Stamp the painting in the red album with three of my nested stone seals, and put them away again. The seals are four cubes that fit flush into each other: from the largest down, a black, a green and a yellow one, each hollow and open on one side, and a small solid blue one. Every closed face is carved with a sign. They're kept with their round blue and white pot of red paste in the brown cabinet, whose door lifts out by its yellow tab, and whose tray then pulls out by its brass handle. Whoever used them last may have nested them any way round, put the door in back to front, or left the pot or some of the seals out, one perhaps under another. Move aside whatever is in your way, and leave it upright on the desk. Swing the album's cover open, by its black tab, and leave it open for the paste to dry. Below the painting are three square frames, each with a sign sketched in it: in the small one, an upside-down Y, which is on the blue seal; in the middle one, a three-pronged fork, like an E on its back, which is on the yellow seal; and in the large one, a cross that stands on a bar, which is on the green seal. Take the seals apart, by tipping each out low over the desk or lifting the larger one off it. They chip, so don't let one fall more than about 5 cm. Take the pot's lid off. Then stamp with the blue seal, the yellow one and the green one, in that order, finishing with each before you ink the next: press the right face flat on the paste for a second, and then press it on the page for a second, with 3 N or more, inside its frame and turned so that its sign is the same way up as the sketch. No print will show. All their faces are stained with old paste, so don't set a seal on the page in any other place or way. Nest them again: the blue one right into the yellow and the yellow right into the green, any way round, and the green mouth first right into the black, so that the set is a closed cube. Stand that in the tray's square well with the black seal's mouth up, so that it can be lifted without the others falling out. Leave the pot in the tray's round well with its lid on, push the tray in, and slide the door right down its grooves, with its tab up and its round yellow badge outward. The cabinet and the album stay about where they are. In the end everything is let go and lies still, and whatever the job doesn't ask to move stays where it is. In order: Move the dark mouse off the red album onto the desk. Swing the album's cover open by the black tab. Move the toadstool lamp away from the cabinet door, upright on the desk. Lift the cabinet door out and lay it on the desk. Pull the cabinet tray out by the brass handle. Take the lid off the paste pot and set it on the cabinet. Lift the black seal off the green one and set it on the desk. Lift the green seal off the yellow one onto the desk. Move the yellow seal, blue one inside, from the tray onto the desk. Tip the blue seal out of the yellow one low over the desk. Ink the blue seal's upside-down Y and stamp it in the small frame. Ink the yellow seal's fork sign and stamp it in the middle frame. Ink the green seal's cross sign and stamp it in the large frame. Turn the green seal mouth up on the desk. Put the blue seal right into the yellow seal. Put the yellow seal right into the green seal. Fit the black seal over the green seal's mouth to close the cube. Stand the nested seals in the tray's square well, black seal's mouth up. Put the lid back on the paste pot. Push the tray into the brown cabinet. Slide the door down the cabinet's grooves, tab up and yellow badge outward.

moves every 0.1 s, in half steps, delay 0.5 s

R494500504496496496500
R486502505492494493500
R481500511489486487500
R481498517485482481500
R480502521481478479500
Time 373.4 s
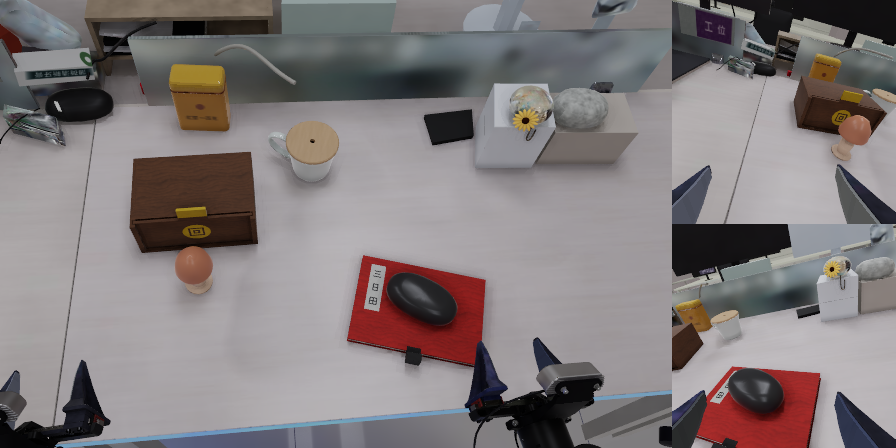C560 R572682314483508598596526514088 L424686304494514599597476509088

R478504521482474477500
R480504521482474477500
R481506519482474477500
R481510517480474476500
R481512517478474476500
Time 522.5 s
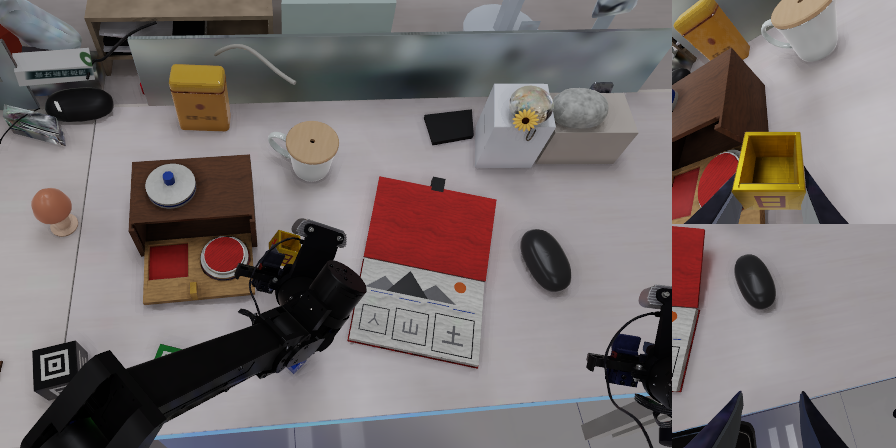C560 R610677312510576564599499485040 L495701356477547586590543501038

L503514516520476469490
L503518514518480475490
L503520512513484481490
L504512506509490489490
L504510502504496494490
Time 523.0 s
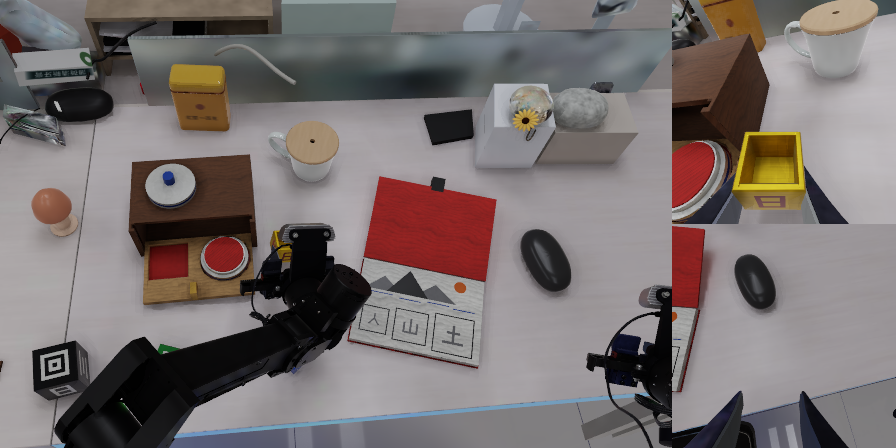C560 R610677312510576564599499485040 L495706360470539587595517525038

L502510500
L502516500
L502514500
L500516498
L500516498
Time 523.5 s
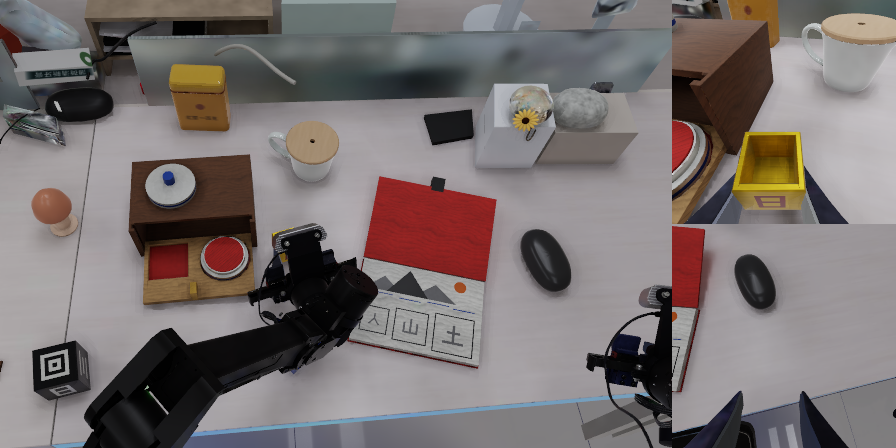C560 R610677312510576564599499485040 L496710362465535587593502537038

L500514498
L500512498
L500508498
L500506498
L500504498500500500523
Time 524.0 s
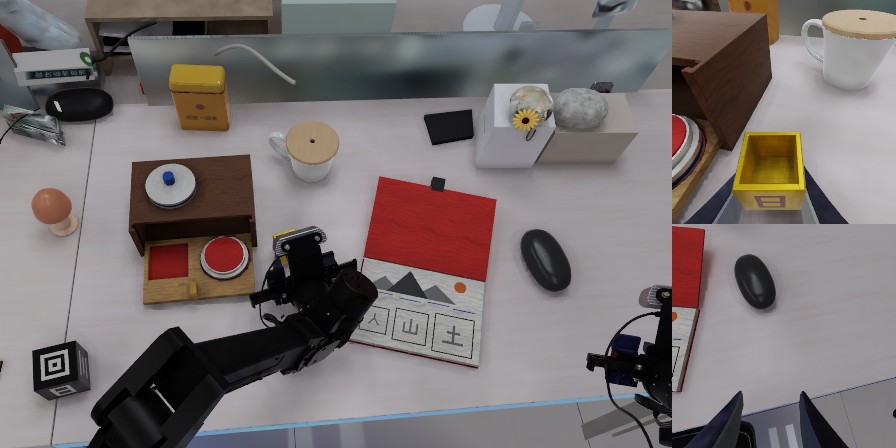C560 R610677312510576564599499485040 L496712362465534587593501537038

L498504498500500500523
L500504498500500500520
L500504498
hold
hold
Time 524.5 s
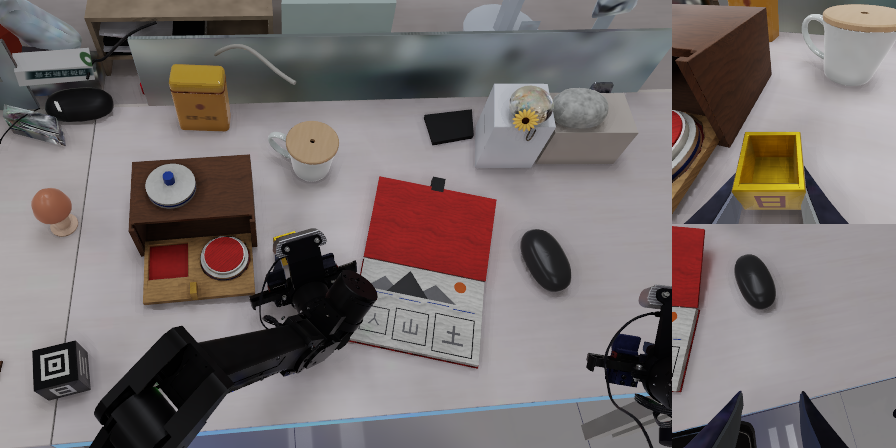C560 R610677312510576564599499485040 L496713362465534587593501537039

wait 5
L503498492
L503492482
L509478463
L514462451
L512462449494496494496
L505474452487494489500
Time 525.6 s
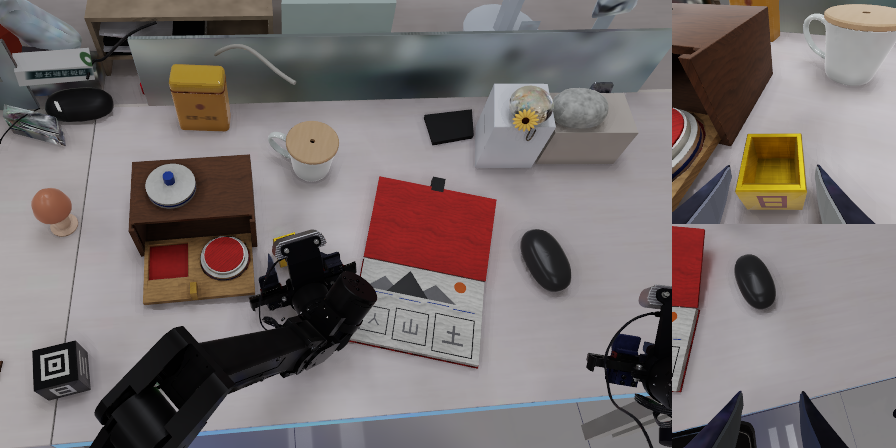C560 R610677312510576564599499485040 L496714362465534587593501537060

L495486462477490482492
L494492466472490478494
L496494468468490476500
L496494468466490475500
L496492470466488475500
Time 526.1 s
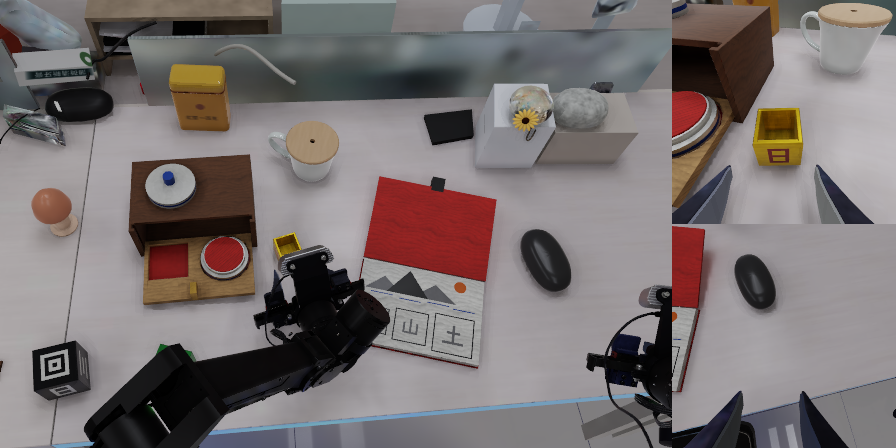C560 R610677312510576564599499485040 L498710351466539585593501537057

L496492470466488475500
L496492468466490475500
L496492466466490475500
L498490468466490475500
L498490468468490478500
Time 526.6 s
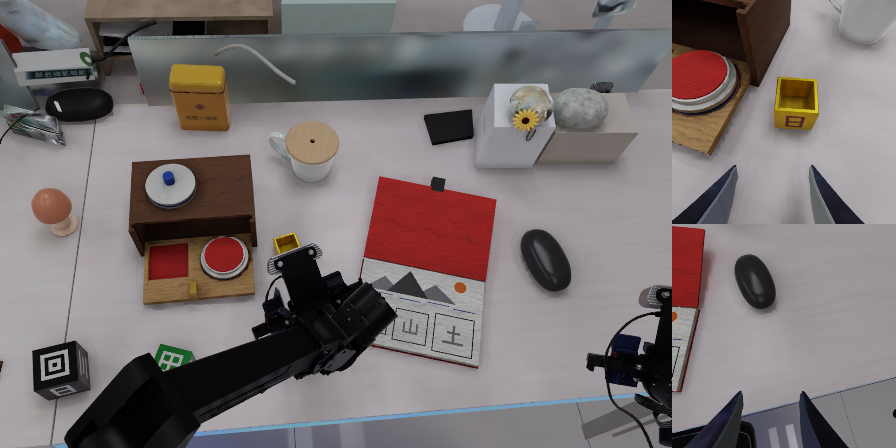C560 R610677312510576564599499485040 L499709344469565570589495544051

L498490468468490478500
L498488468466492475500
L498488468466492475500
L498488468466490475500
L498488466466490475500
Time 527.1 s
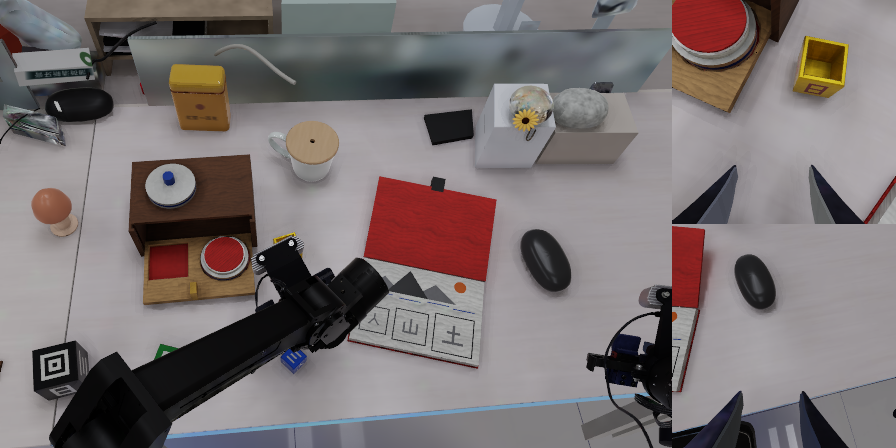C560 R610677312510576564599499485040 L498709337478586547584492554051

L500488466466492475500
L500486468466492475500
L500486468466492475500
L500490478479494484500
L500492478479494484500
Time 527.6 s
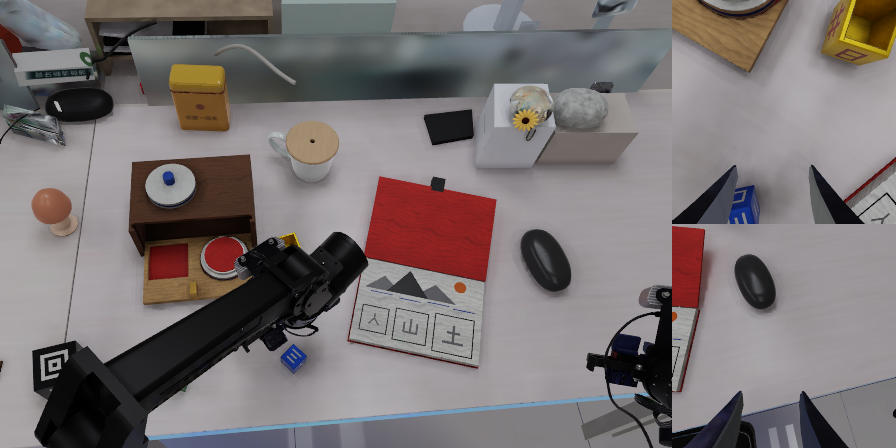C560 R610677312510576564599499485040 L498708330493598521578493563051

L502490478477494484500
L497490480477494484500
L495492482479494484500
L497496480475496484500
L497496480477496484500
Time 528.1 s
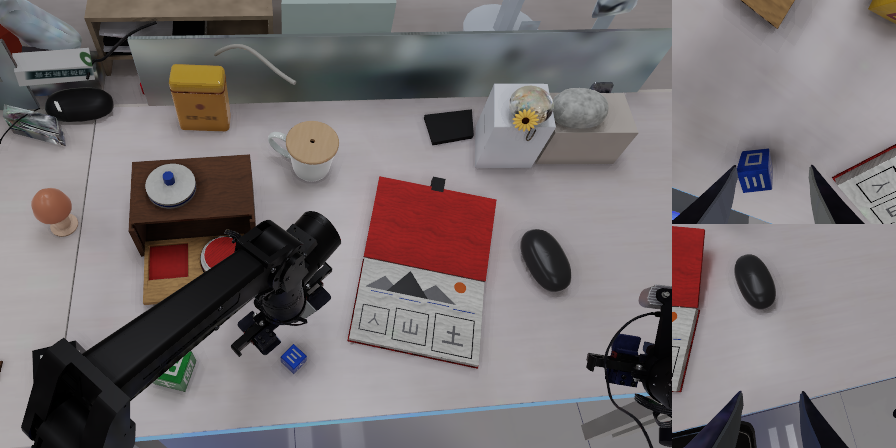C560 R610677312510576564599499485040 L499707325507600500573495568051

L497498482481498487500
L497498484483498489500
L499496488486500493500
L499498492492500495500
L500498494
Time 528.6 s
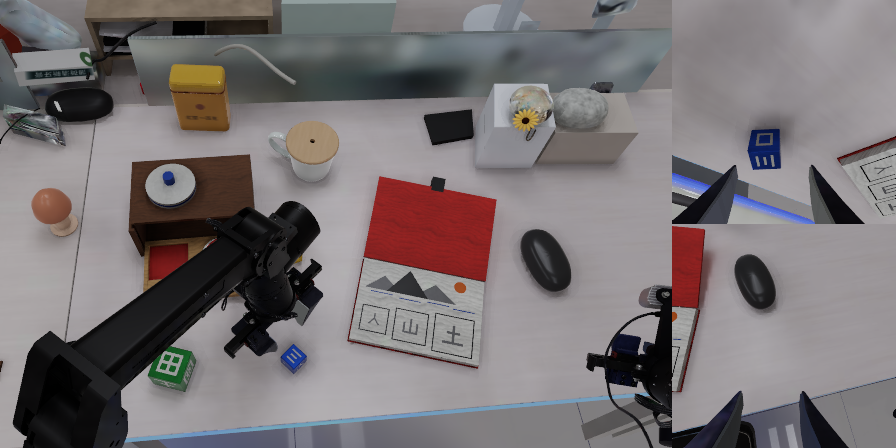C560 R610677312510576564599499485040 L498705321520597484568498573051

L502496496
L502494498
L502494498
L500496496
hold
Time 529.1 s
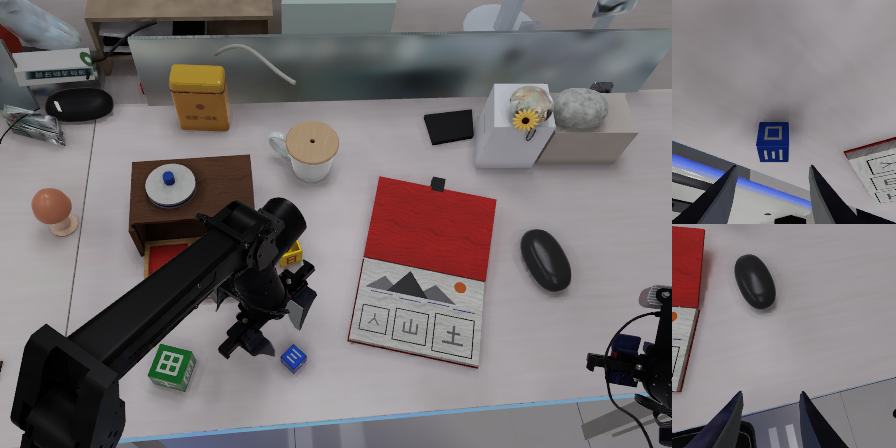C560 R610677312510576564599499485040 L497706320524594478567501575051

hold
L504508498
L510518499
L517536493500502500500
L521552487
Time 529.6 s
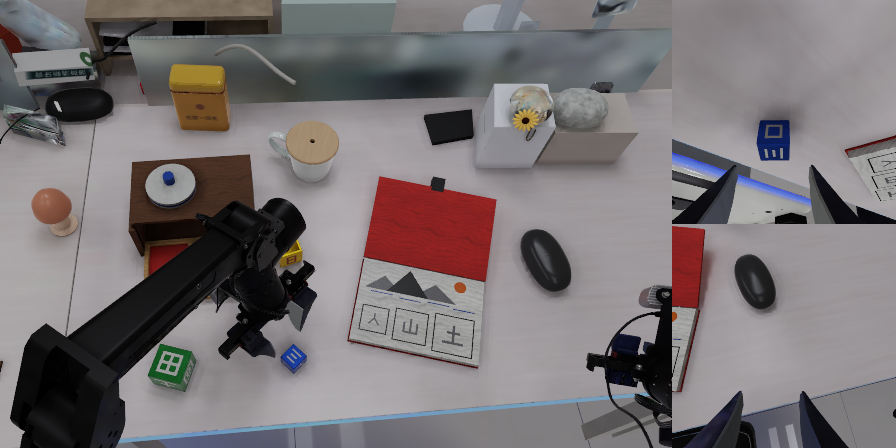C560 R610677312510576564599499485040 L498705320525594477567500574051

L515542489
L513532493
L511530491
L507526488
L505516492
L502506498500498500460
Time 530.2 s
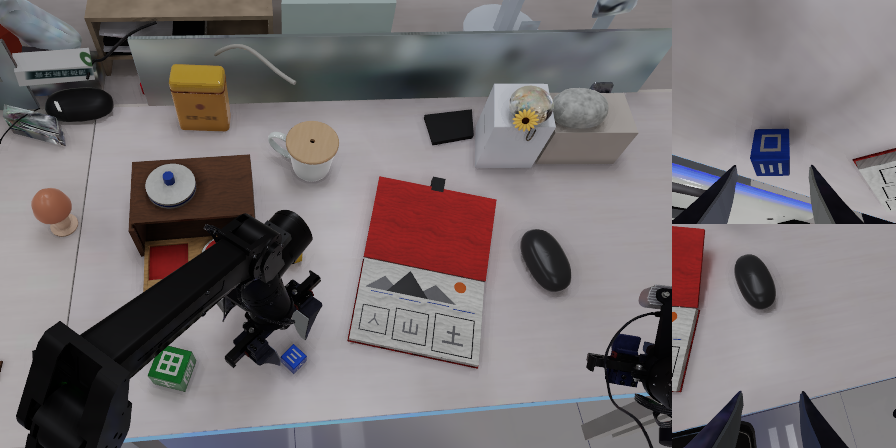C560 R610677312510576564599499485040 L500712317524594476568501573051

L502502500500498500460
L502502500500498500463
L502502500500498500474
L502502500500500500474
L502502500502500500474
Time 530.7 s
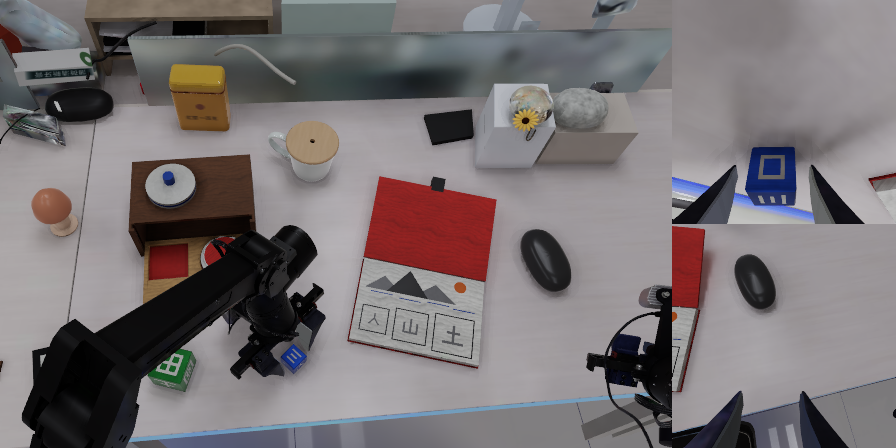C560 R610677312510576564599499485040 L501716316524594476568501573038

L500496498
L498492496
L498478498
L498466500
L500464502
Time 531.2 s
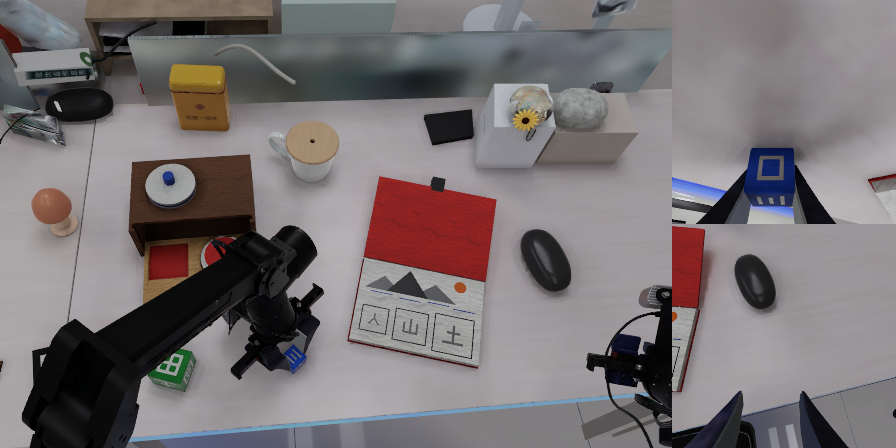C560 R610677312510576564599499485040 L501716316525594476568501573028

L500470502
L498482500
L498490500
L498494500
L498494502
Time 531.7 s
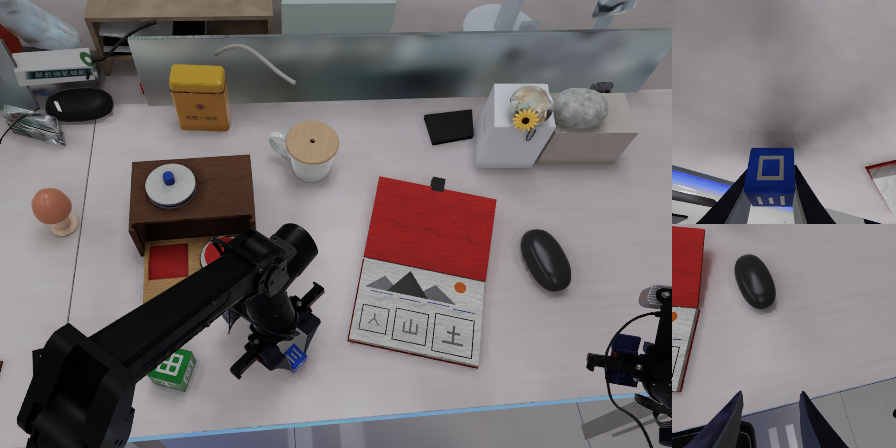C560 R610677312510576564599499485040 L501712316525594477568500573028

L498496500
L498496500
L500496502
hold
hold
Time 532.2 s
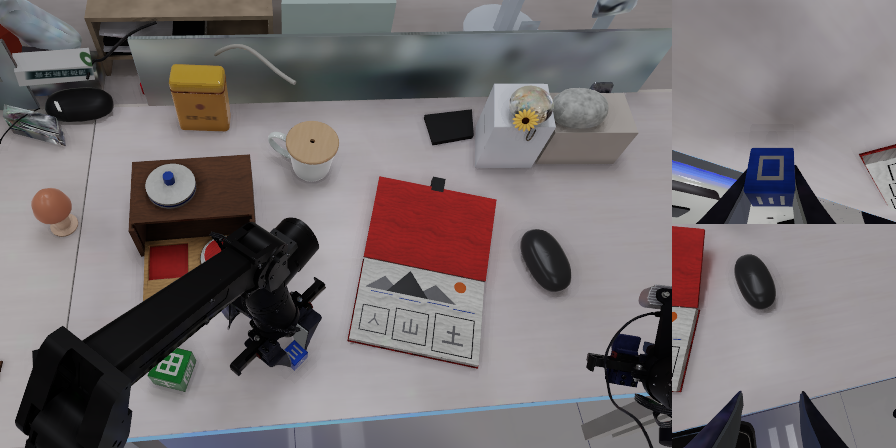C560 R610677312510576564599499485040 L501710316525594477568500573028

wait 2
L502500502504504498490
L506502506508510497490
L509500509517520491490
L512500507523526488490
L512498505527530486490
L512500505531532484490
L512500505531534484490
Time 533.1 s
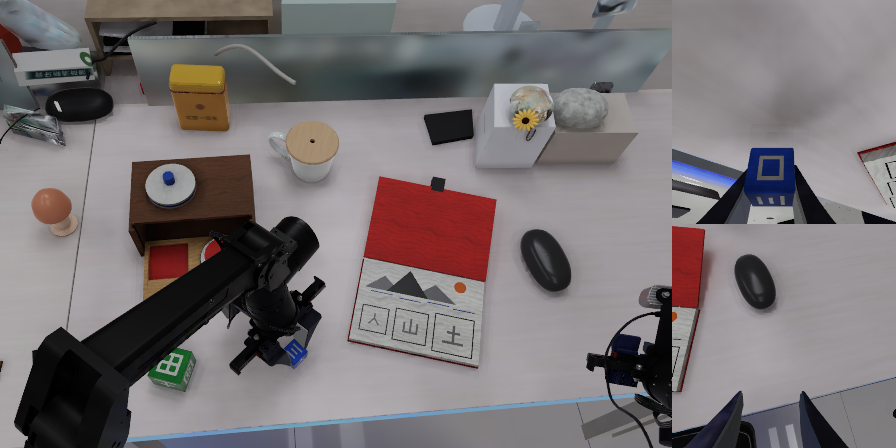C560 R610677312510576564599499485040 L501710316525594478569499572028

L512498507531534484490
L514498507531534482490
L512498507531532482490
L514496505531532482490
L516494505531534482490
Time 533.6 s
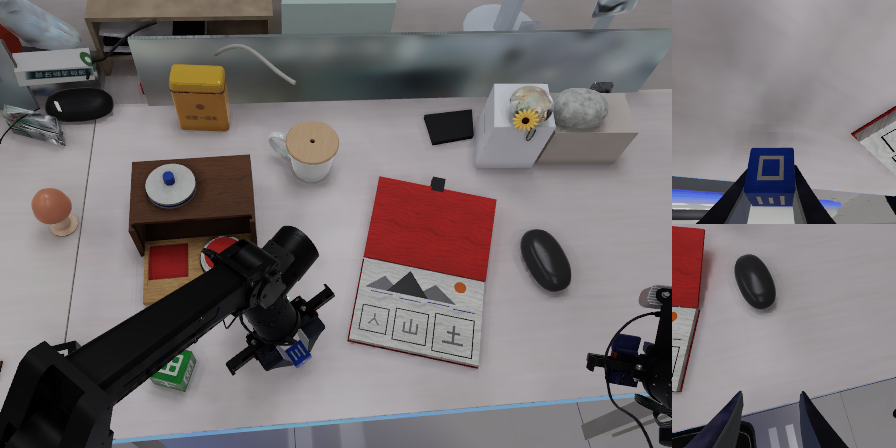C560 R610677312510576564599499485040 L503710316531595490582479554028

L518494505531534482490
L516496505531534482490
L516494503531534482490
L516494505531534480490
L516492505533534480490
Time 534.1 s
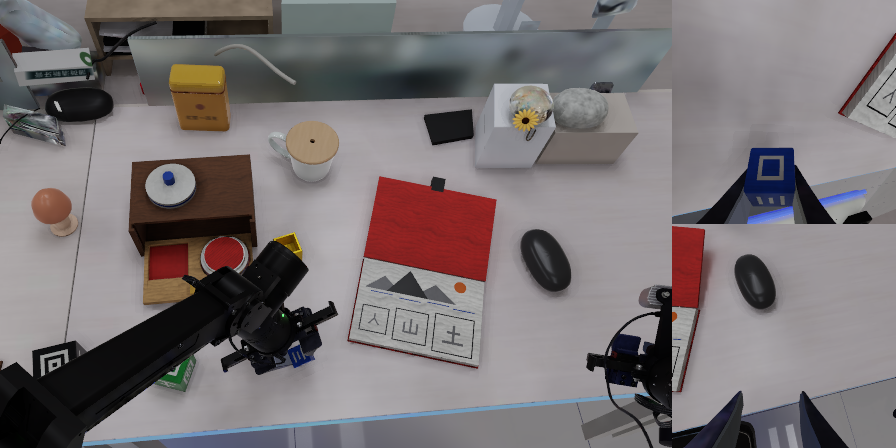C560 R610677312510576564599499485040 L504710316540592501588461527028

L516492505533534480490
L516492505533534482490
L516492505533534482490
L516492503533534480490
L516490503533534480490
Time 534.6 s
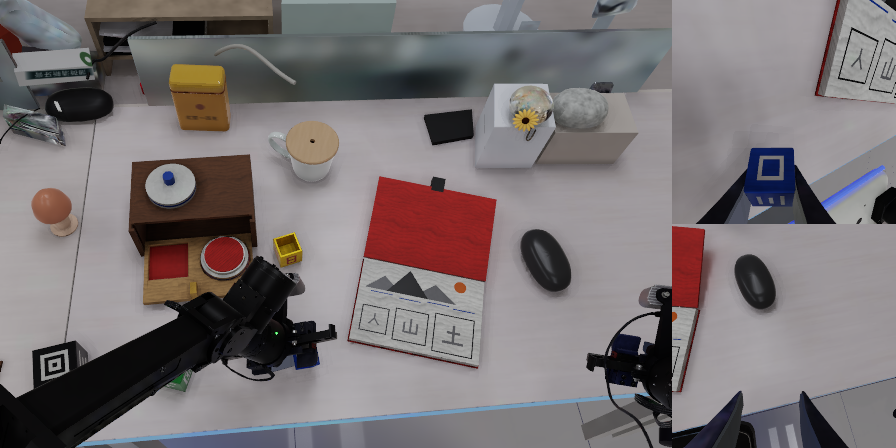C560 R610677312510576564599499485040 L506710315552585509585448496028

L516490503533534480490
L514488503533536480490
L514490503533536480490
L514490501533536480490
L514492501533534480490
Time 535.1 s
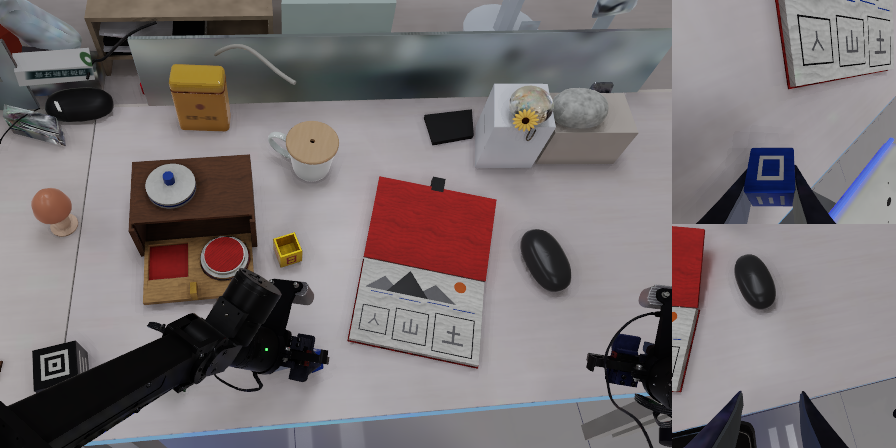C560 R610677312510576564599499485040 L508710314564576512574443465028

L514494499533534480490
L512496499533534480490
L512496497533536482490
L512496497533536482490
L510496495533536480490
